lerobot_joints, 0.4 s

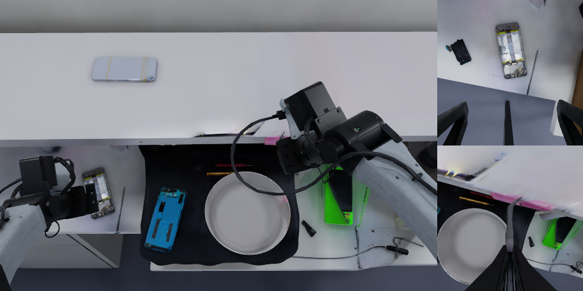R joints 31 95 91 -63 5 13, 340 -128 216, 38 12 -92, 29 -96 -1, 8. L joints 13 83 39 -22 2 0, 296 372 43, 40 6 -91, 22 -98 3, 94. Camera 5 42 856, 49 -3 -87, -1 -100 3
{"right_j1.pos": 30.6, "right_j2.pos": 94.8, "right_j3.pos": 91.4, "right_j4.pos": -63.5, "right_j5.pos": 5.1, "right_j6.pos": 12.6, "right_grip.pos": 8, "left_j1.pos": 13.0, "left_j2.pos": 82.9, "left_j3.pos": 38.7, "left_j4.pos": -22.0, "left_j5.pos": 1.8, "left_j6.pos": -0.3, "left_grip.pos": 96}

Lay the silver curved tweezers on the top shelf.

{"right_j1.pos": 16.6, "right_j2.pos": 114.4, "right_j3.pos": 119.6, "right_j4.pos": -70.3, "right_j5.pos": -1.6, "right_j6.pos": -2.8, "right_grip.pos": 3, "left_j1.pos": 9.7, "left_j2.pos": 116.1, "left_j3.pos": 43.9, "left_j4.pos": 1.0, "left_j5.pos": -3.7, "left_j6.pos": -11.1, "left_grip.pos": 95}
